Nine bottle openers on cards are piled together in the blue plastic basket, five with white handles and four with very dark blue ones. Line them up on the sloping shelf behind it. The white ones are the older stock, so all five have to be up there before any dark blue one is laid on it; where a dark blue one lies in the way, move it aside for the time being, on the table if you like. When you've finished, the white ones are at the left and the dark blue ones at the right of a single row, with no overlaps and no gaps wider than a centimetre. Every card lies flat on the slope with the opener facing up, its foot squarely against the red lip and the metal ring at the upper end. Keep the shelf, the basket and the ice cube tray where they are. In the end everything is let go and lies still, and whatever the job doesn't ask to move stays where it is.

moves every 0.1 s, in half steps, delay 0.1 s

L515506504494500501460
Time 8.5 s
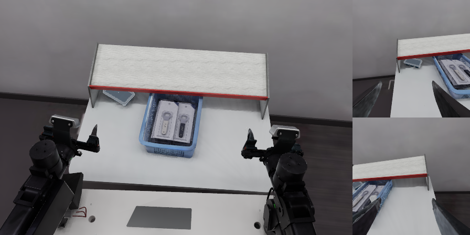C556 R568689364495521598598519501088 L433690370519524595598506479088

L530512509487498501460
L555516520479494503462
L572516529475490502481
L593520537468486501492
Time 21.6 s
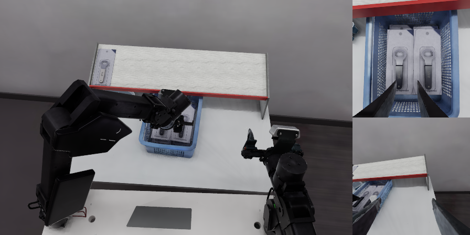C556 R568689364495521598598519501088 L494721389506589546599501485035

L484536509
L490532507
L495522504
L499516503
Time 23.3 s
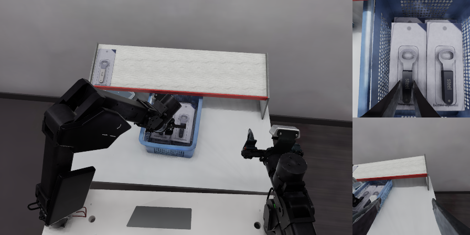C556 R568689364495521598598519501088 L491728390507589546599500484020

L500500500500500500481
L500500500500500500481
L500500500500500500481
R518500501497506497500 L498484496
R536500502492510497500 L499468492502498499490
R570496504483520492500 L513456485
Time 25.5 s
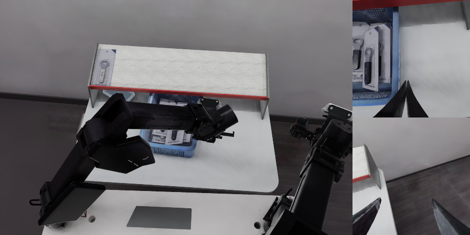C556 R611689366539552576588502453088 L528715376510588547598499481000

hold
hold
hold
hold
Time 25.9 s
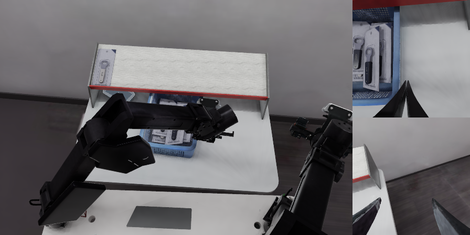C556 R611688366539552576588502453088 L527716376509588547598499482000

L485502505499500494536
L468504507496500486536
L443502514493498470526
L428500525492496458507
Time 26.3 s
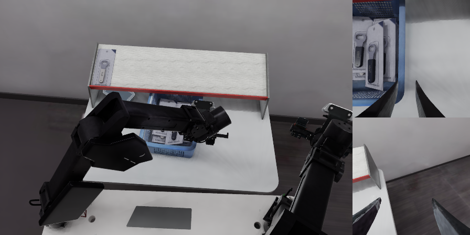C556 R612688366539552576588502453088 L520718376514588545598493483034

L424500527492498453500
L429502527493500450500
L450498520497502460500
L470494516499504468500
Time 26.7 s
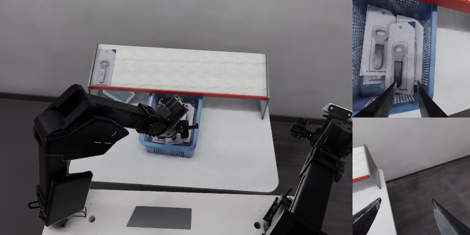C556 R612688366539552576588502453088 L503720381533585542594468490035

L493490505500506480500
L505490502501504488500
L508492499502504495500
L508494499
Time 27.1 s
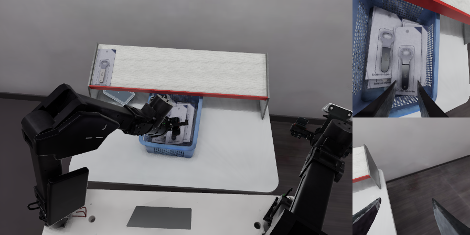C556 R612688366539552576588502453088 L501720382539582541592462489035

L506494499
L506494499
L506494499
L504496498
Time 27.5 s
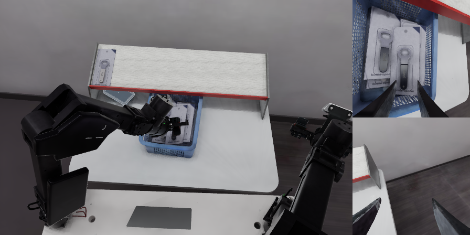C556 R612688366539552576588502453088 L502719382540582541591461488035

hold
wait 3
L500518504499500498500
L502536510
L501542513499500498500
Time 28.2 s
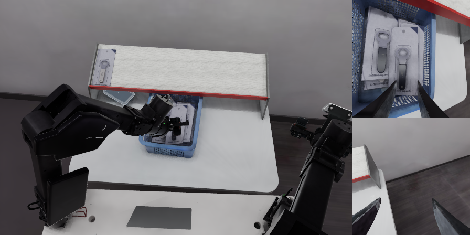C556 R612688366539552576588502453088 L503721382542581541591460487035

L500536511
L501524508501500497500
L501518506
L499510503
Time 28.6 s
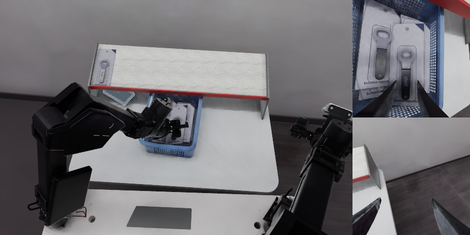C556 R612688366539552576588502453088 L503726384543580541590459487035

L499506503
L498506501
L498506501
L498506501
L498506501
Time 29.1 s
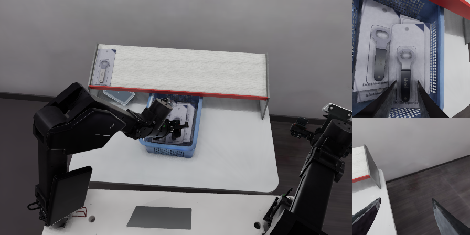C556 R612688366539552576588502453088 L503726384543580541590458487035

L498504501
hold
hold
hold
L500500500500500500464
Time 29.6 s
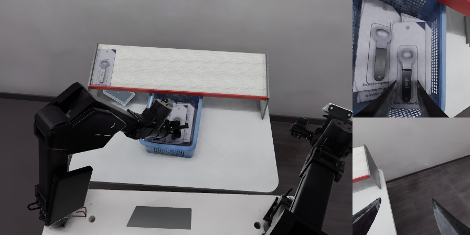C556 R612688366539552576588502453088 L503727384543581541590459487035

L500500500500500500464
L500500500500500500479
L500500500500500500481
L500500500500500500481
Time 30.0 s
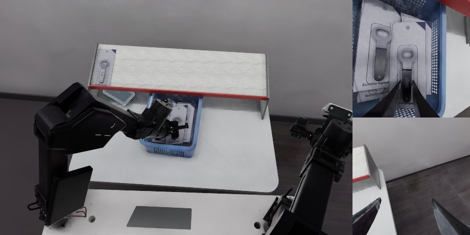C556 R612688366539552576588502453088 L503727384543581541590459487019

L500500500500500500481
L498486501499500503490
L495472504501500506490
L500456504502502510490
L506448504506502513490
L525452493505500517490
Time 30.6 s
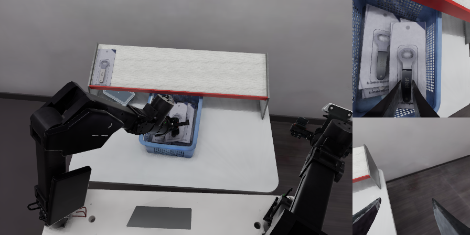C556 R612688366539552576588502453088 L503721385539582541592463486019

L541460484504500520490
L563472474503500523490
L574486465502498525490
L582496459502496525490
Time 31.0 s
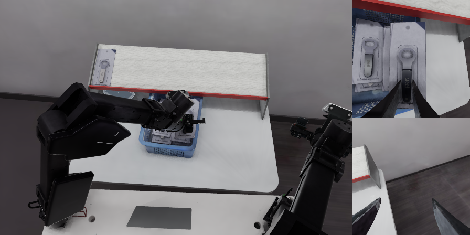C556 R612688366539552576588502453088 L517714381531585543595475482019

L584500458504496524490
L566512466504494524490
L549522472503494523490
L528544479503492521490
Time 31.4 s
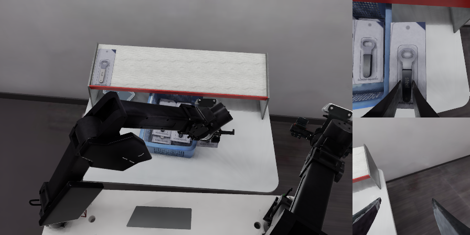C556 R612688366539552576588502453088 L533716374520588544597487482019

L519558478504490518490
L510574478504488518490
L506582480503486516490
L501566488502488514490
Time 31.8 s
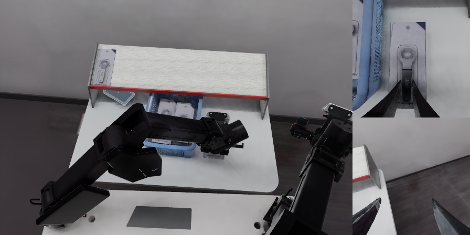C556 R612688366539552576588502453088 L537731369508589544599497486019

L498546495503490512490
L496514502505494507490
L495500502505496502490
L492496501
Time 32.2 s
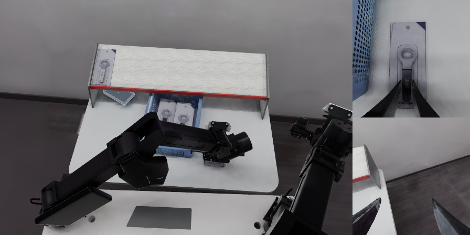C556 R612688366539552576588502453088 L538737368504589545599501490019

L494496501
L493496499
L493494499
L495496498
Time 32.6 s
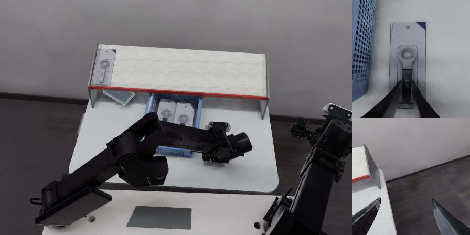C556 R612688366539552576588502453088 L537737369503589546600502490019

L497496499
L500496500
L500496500
L503496501
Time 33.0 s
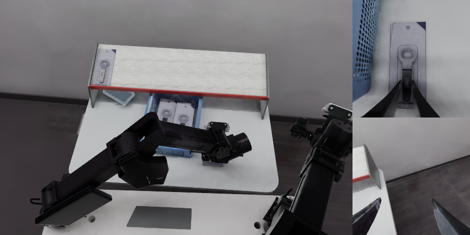C556 R612688366539552576588502453088 L536737368502589546600502491019

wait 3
L501498502500500500517
L500500500500500500517
L500500500501500502514
hold
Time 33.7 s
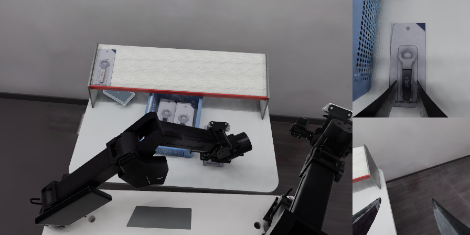C556 R612688366539552576588502453088 L537736368502589546600502491035

hold
L496506500
L496504502
L497488497
L497472493
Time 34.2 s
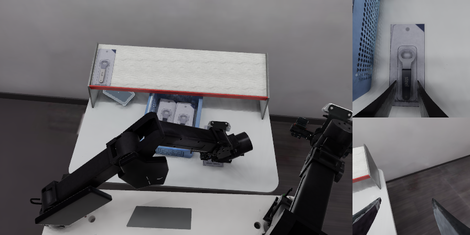C556 R612688366539552576588502453088 L536736368502589546600503491035

L489448505
L485426520501504497500
L468416536501506497500
L453418543500506500500
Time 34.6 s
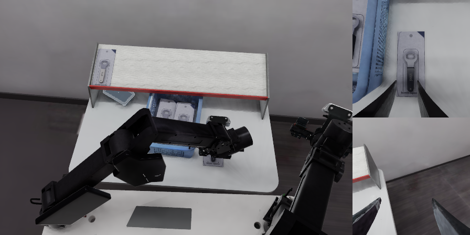C556 R612688366539552576588502453088 L534724370503588547599502489035

L435442546499508498500
L422466546497508499500
L415488546497510497500
L413496550498510495500
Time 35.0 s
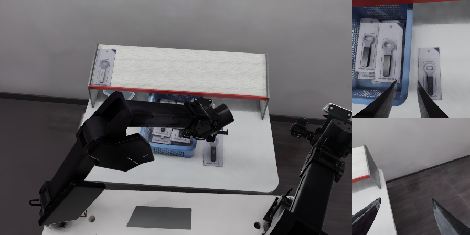C556 R612688366539552576588502453088 L517717380503589546599503487035

L435498540499508492500
L459498531499508492500
L490498511499506494500
L502498504500504496500
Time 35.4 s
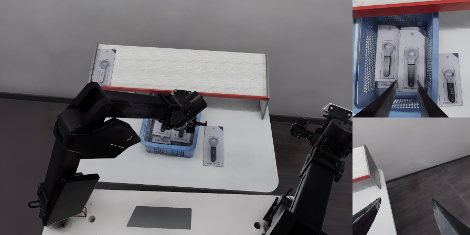C556 R612688366539552576588502453088 L506717386506589545599501485035

L508496499
L508496499
L506496499
L506496499
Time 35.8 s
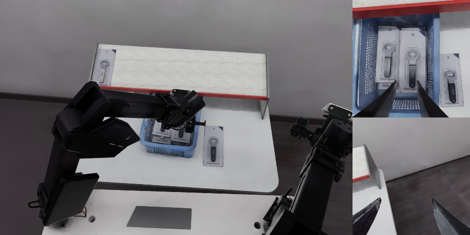C556 R612688366539552576588502453088 L506717386506589546599501484035

L506498499
L504498500
hold
hold
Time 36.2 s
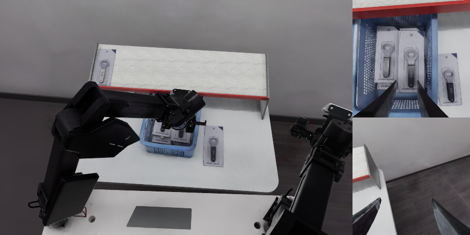C556 R612688366539552576588502453088 L507717386508589545599500484035

hold
L506524504
L510548507
L508558508
L502554505
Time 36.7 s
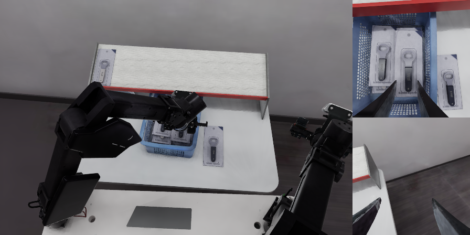C556 R612688366539552576588502453088 L508723387508589545599499483035

L502536505
L501528502
L498518501
L497514499
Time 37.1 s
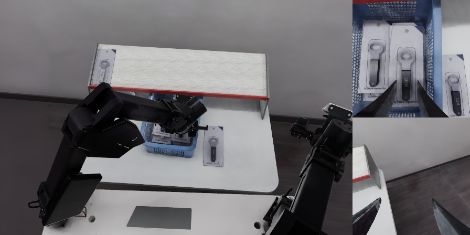C556 R612688366539552576588502453088 L509727388509588546599499483035

L496510500
L495510498
L495510498
L495510498
L496508500
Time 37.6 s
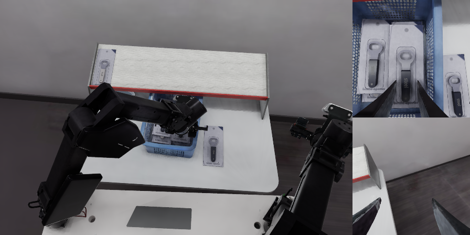C556 R612688366539552576588502453088 L509727388508589546599499483035

L497504499
hold
hold
hold
L500500500500500500465
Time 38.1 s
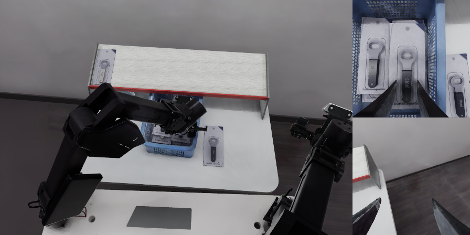C556 R612688366539552576588502453088 L509728388508589545599499484035

L500500500500500500465
L500500500500500500479
L500500500500500500481
L500500500500500500481
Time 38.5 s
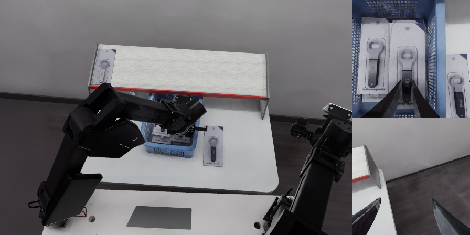C556 R612688366539552576588502453088 L509728387508589545599500484019

L500500500500500500481
L497486497
L493470494
L494450487502500499490
L500432485
L517440479504502498490
L531452477
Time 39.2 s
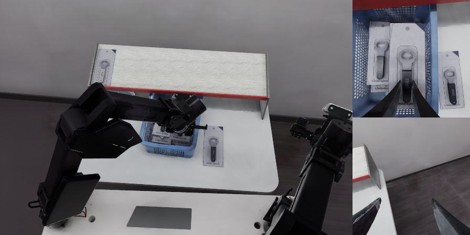C556 R612688366539552576588502453088 L509719384509589545598499482019

L564468467
L588478461
L590500456503498501490
L582510459
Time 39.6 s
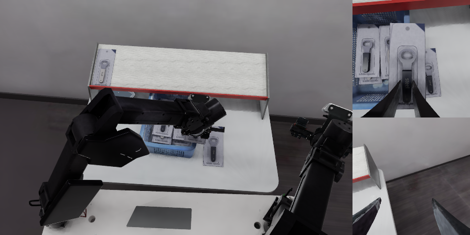C556 R612688366539552576588502453088 L526715377511588546598498480019

L560524471503492501490
L540534478502490499490
L521556482500486500490
L514570483501484497490
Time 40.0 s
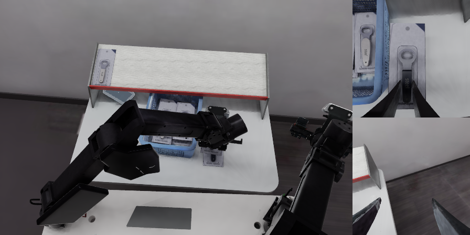C556 R612688366539552576588502453088 L535723371509589545599498484019

L510562487501486497490
L508544492503490497490
L503518501503494497490
L502502505504496498490
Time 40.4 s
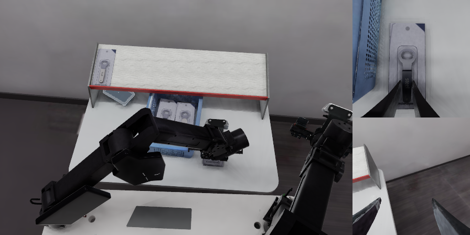C556 R612688366539552576588502453088 L536734368508589544599497489019

L501494506
L500494504
L498494505
L498494505
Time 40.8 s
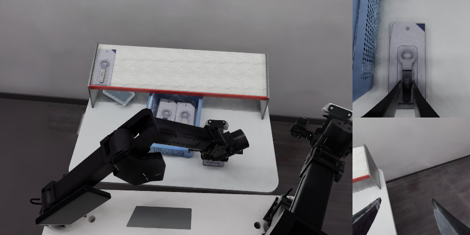C556 R612688366539552576588502453088 L536734368508589545599497490019

L500494504
L499496503
hold
hold
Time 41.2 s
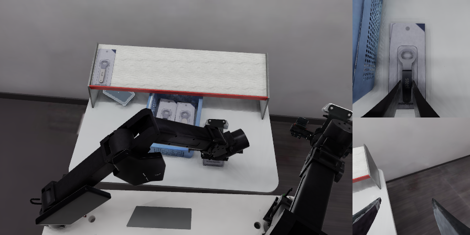C556 R612688366539552576588502453088 L536733369507589546599497490019

hold
L500500500500500500517
L500500500500500500517
L500500500500500500514
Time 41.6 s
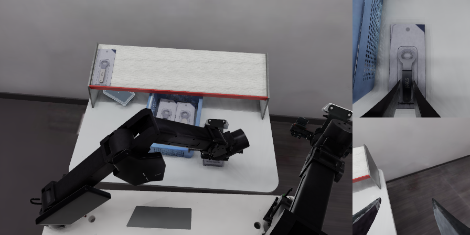C556 R612688366539552576588502453088 L536733369507588546600497491033

hold
hold
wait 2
L499486494
L498472490
